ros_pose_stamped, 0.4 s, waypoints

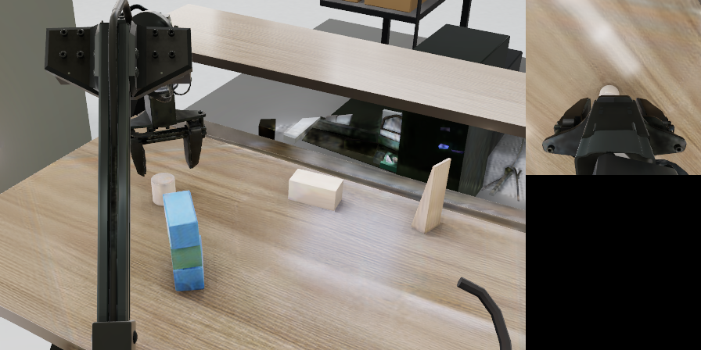R 363 243 58, -1 -2 -100, 76 -65 1, 52. Camera -229 -254 502, 73 44 -52, 52 -85 0
pose: {position: {x: 0.3627, y: 0.2434, z: 0.0576}, orientation: {x: 0.908, y: 0.418, z: -0.006, w: 0.006}}
gripper: {position: 0.0518}

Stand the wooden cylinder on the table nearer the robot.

pose: {position: {x: 0.3632, y: 0.2460, z: 0.0560}, orientation: {x: 0.907, y: 0.420, z: 0.002, w: 0.002}}
